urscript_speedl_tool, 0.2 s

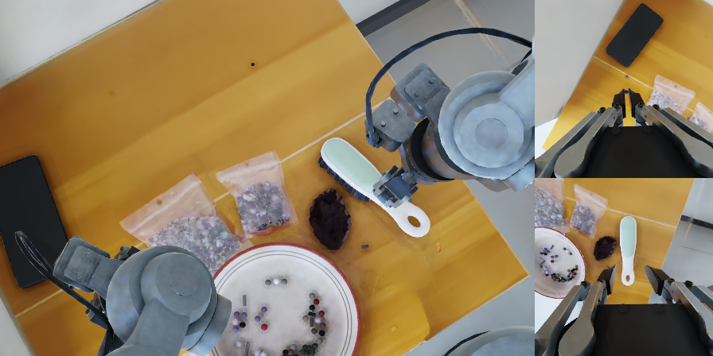R 156 1029 298, -11 99 11, 70 0 72, 53. L -192 1056 172, -31 93 18, 44 -2 90, 6. Camera 1139, 0 96 28, 100 0 0

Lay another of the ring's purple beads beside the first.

speedl(in_tool([0.000, 0.000, 0.000, 0.00, 0.00, 0.00]), a=5) # right
rq_move(117) # right
speedl(in_tool([0.037, -0.031, 0.104, 0.01, 0.15, 0.10]), a=5) # left
rq_move(252) # left
